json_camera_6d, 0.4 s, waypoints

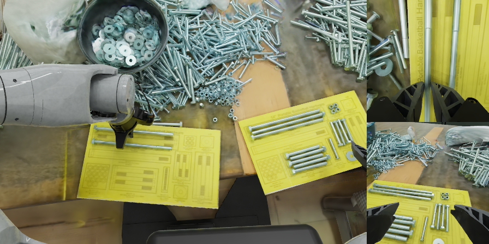R 441 44 672, -32 -52 79, 92 -37 13, 79. L -150 24 807, 1 33 94, -8 94 -33, 8. Camera 804, 0 -33 -94
{"right": {"position": [0.441, 0.044, 0.672], "rotation": [-0.219, -0.769, -0.601, 0.921, -0.366, 0.133], "gripper": 0.079}, "left": {"position": [-0.150, 0.024, 0.807], "rotation": [0.996, 0.076, -0.039, -0.085, 0.941, -0.327], "gripper": 0.008}}

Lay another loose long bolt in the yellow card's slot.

{"right": {"position": [0.441, 0.044, 0.672], "rotation": [-0.219, -0.769, -0.601, 0.921, -0.366, 0.133], "gripper": 0.079}, "left": {"position": [-0.149, 0.028, 0.815], "rotation": [0.996, 0.078, -0.043, -0.087, 0.940, -0.329], "gripper": 0.023}}
